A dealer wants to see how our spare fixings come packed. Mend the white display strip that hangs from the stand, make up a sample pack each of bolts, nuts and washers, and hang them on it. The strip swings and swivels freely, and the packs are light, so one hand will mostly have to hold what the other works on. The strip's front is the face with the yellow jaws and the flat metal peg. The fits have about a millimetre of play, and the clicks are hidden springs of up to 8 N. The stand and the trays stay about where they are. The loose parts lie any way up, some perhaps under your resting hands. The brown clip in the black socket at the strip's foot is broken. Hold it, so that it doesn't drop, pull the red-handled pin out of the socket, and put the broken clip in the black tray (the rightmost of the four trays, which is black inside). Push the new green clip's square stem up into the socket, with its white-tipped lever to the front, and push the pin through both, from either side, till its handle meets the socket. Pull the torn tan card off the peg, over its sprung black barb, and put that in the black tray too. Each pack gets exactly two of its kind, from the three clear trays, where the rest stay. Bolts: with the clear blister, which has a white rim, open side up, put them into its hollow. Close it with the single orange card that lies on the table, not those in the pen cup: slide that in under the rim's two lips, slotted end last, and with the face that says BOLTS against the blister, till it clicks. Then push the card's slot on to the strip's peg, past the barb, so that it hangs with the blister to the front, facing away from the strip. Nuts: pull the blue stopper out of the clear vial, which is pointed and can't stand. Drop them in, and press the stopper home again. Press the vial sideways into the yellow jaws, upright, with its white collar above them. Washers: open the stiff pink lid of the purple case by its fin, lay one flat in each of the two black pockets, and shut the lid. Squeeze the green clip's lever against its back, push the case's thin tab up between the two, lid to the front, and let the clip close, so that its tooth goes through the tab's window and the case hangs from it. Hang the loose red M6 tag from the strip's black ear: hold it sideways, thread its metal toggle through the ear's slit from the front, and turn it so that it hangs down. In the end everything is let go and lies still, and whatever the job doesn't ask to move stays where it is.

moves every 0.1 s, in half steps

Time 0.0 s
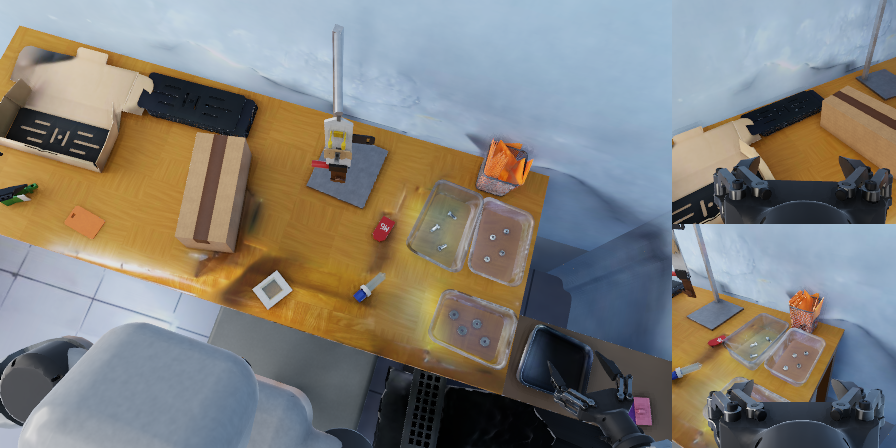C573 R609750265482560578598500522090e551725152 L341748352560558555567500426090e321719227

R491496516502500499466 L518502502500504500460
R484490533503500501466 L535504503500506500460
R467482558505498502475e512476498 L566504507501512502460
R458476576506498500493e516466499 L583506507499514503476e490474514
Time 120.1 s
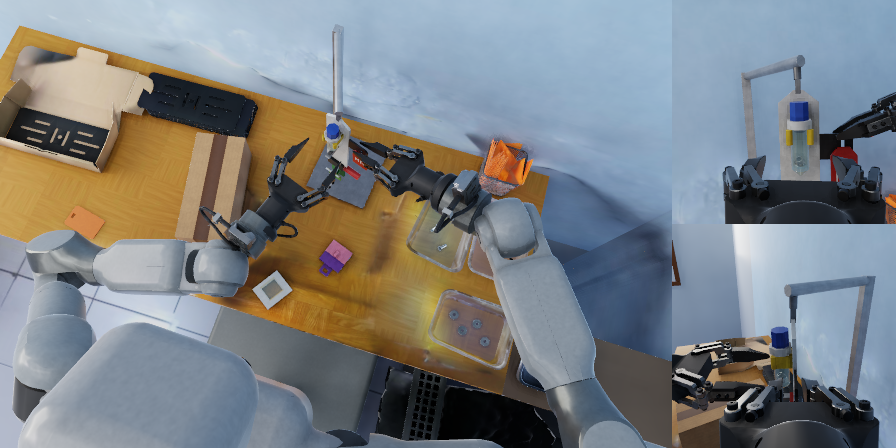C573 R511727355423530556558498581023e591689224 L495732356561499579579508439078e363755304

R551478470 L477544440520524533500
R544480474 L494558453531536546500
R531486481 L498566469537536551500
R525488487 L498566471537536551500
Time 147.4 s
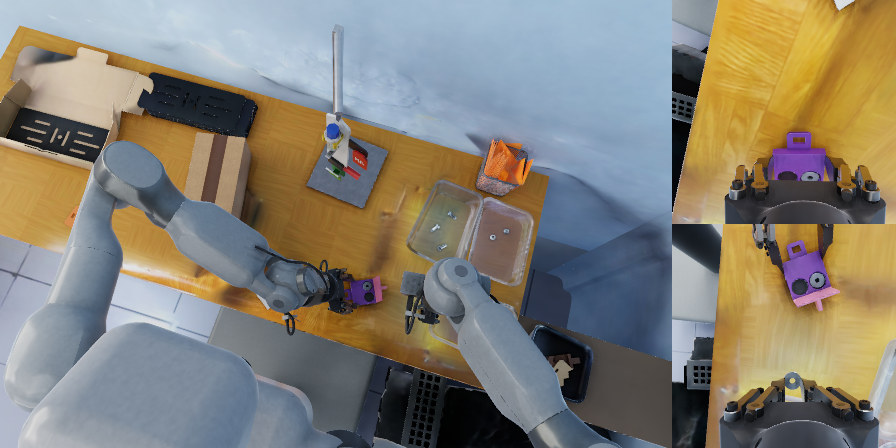C573 R547800292498600499513501599019e590692219 L515818302546588507485500599058e406718336

R369506539500458500490
R371508538498458501490
R396528529498464501490
R421548523500474500490
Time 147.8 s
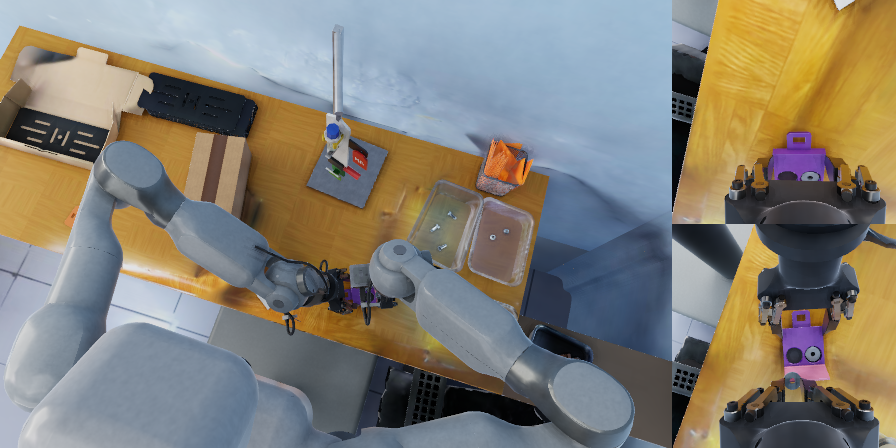C573 R525804299498600499488501599019e588689243 L515818302546588507485500599058e406718336

R458558508498488501490
R483558500e485512543
R497546497e490506527
R500534494
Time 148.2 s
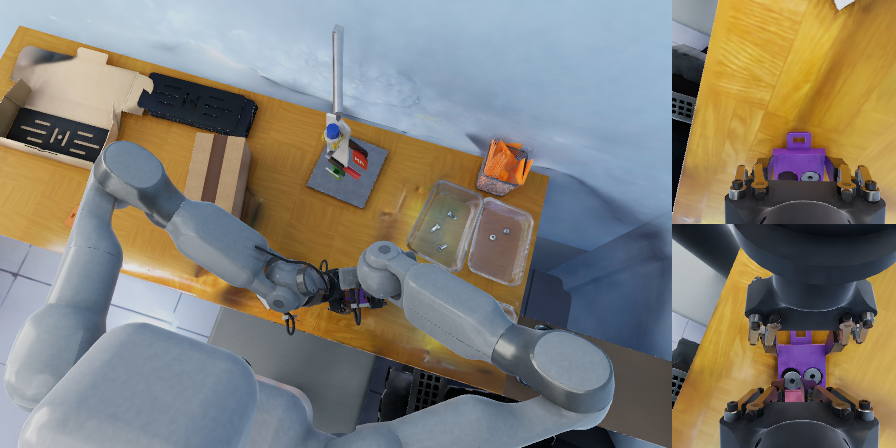C573 R521814300498600499484501599019e585692251 L515818302546588507485500599058e406718336

R499520498
R499512498
R500506500
hold
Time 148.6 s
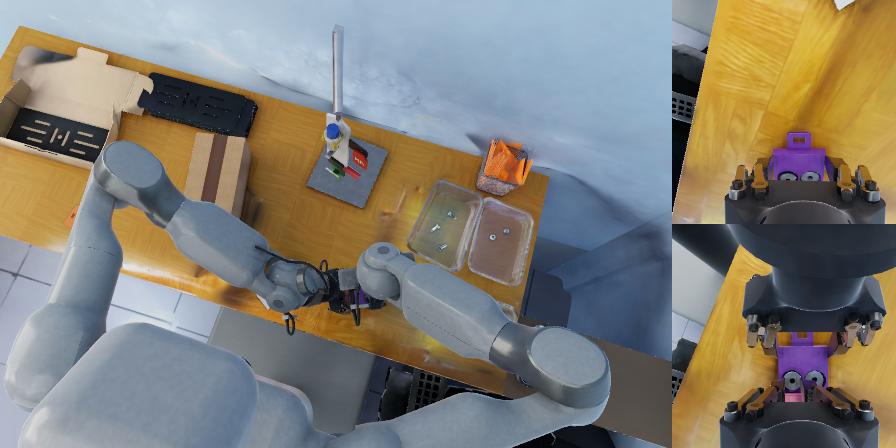C573 R521816300498600498484502599019e585693252 L515818302546588507485500599058e406718336

hold
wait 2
R500498500502500499514
R500498500502500499510
R499484498500500500508
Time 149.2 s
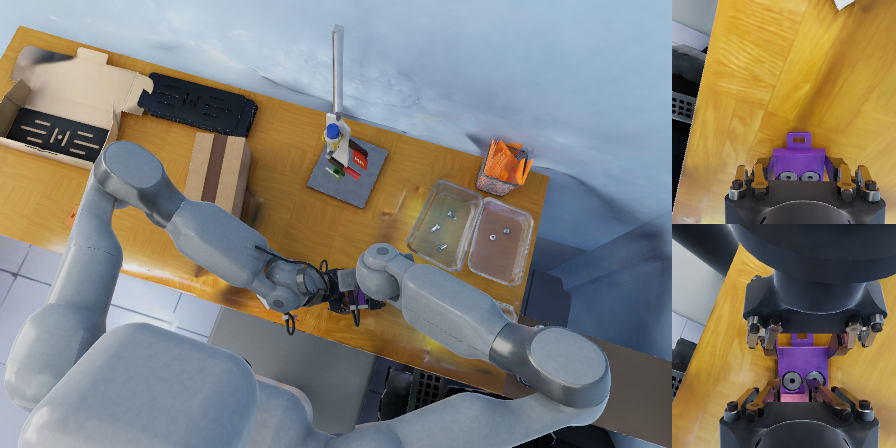C573 R521816300498600499484501599027e585692252 L515818302546588507485500599058e406718336

R502472499
R504454507500500506500
R505444513499500511500e509466465
R512456521500502517500e510474461
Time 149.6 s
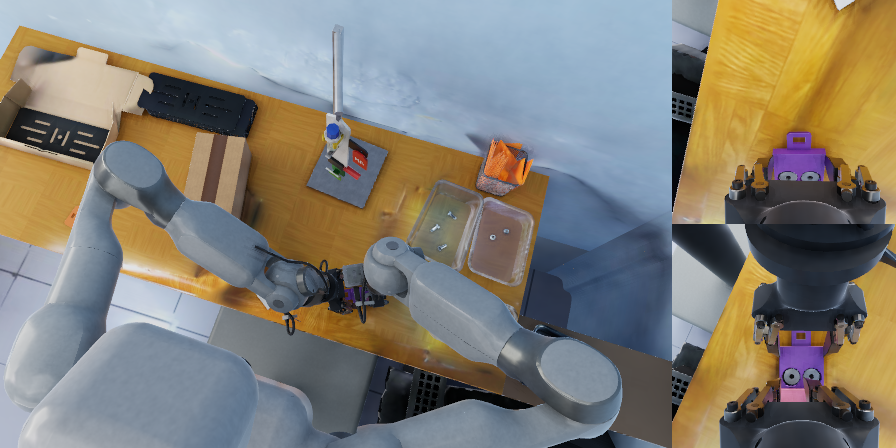C573 R520808300492600497483501598028e586689248 L515818302546588507485500599058e406718336

R514474523500502519500
R518488515498504513500
R512492511499504509500
R507494508500502506500
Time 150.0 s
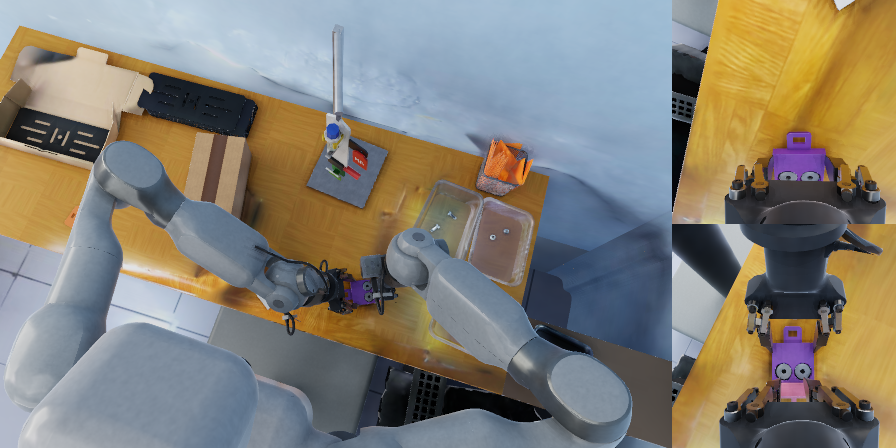C573 R522805303483598496483501599028e587688243 L515818302546588507485500599058e406718336

R504496505
R501496504
R501496502
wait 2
R510500503497500522500
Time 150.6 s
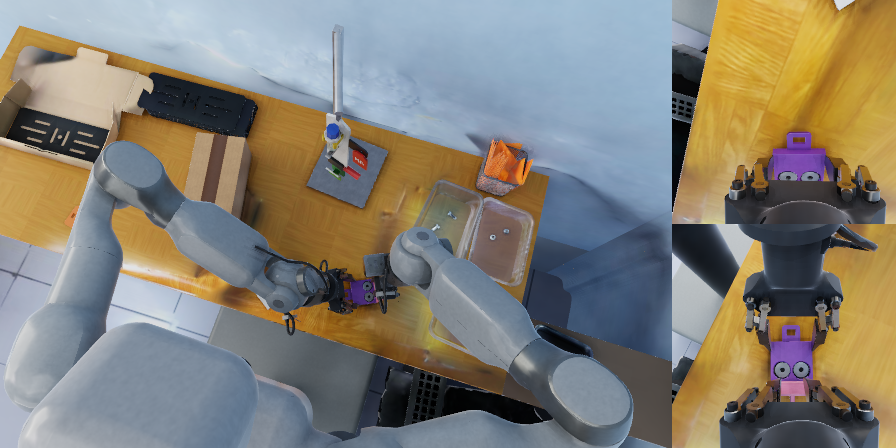C573 R522805303479598496482500598028e588689241 L515818302546588507485500599058e406718336

R518502504495500542500
R541508509492508545500
R540510505492508543500
R538512506492506543500
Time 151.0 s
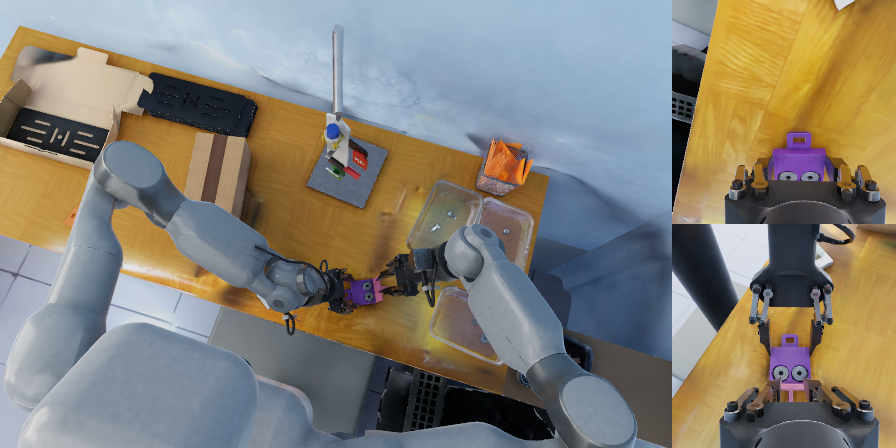C573 R526805304448585492482499598028e590693235 L515818302546588507485500599058e406718336

R537512504490504546500
R522530503495504527500
R504546501496504508500
R483524493498500494500
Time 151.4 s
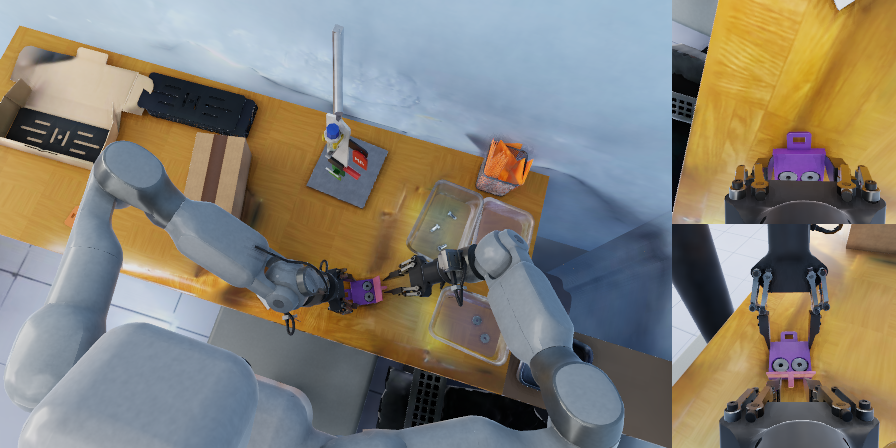C573 R529810304435576490485500599028e589698238 L515818302546588507485500599058e406718336

R482504496501500485500
R477490500504498482500
R478490497504498482500
R475490496505498484500
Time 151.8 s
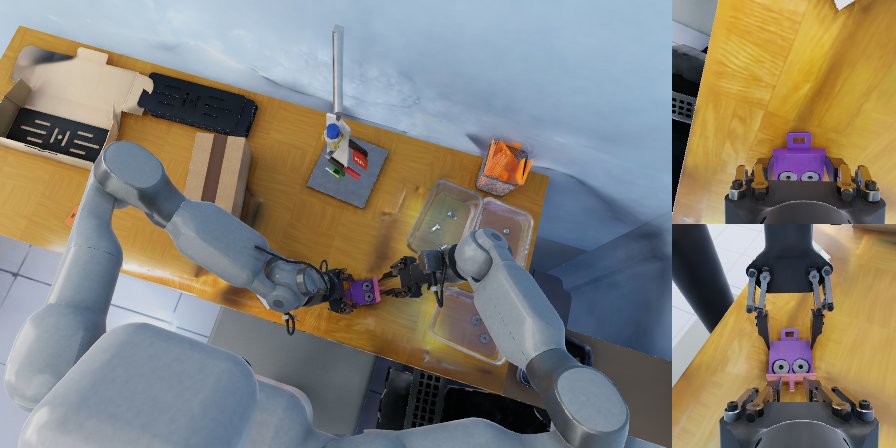C573 R526810304446584491485500599028e589695237 L515818302546588507485500599058e406718336

R475492496505498484500
R477496495502498482500
R475500496502498482500
R475504496504498482500
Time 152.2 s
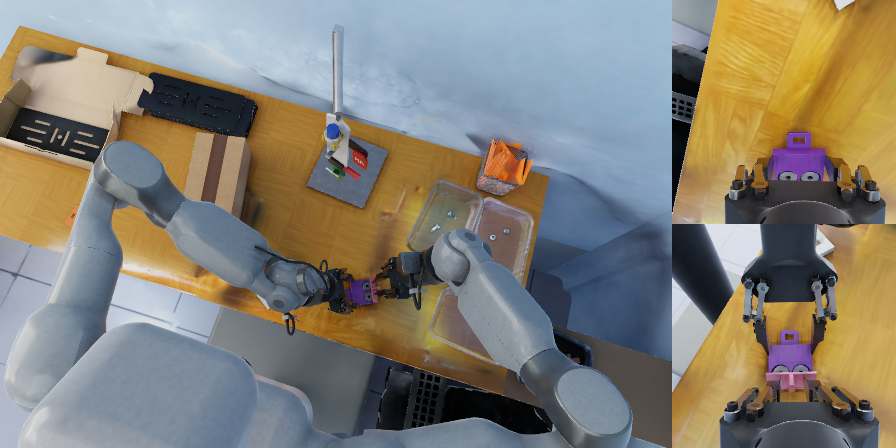C573 R523810304458591494485500599028e589693238 L515818302546588507485500599058e406718336

R475506496504498482500
R477506495502498482500
R479508495502496482500
R481512494502496482500
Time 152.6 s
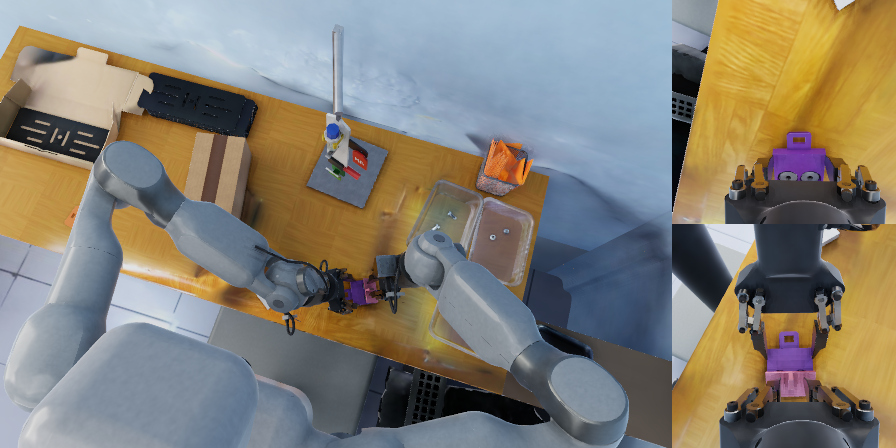C573 R521812303471596496485500599028e588692242 L515818302546588507485500599058e406718336

R484514495502498482500
R485516494502498482500
R487516494502496482500
R489510493501496489500
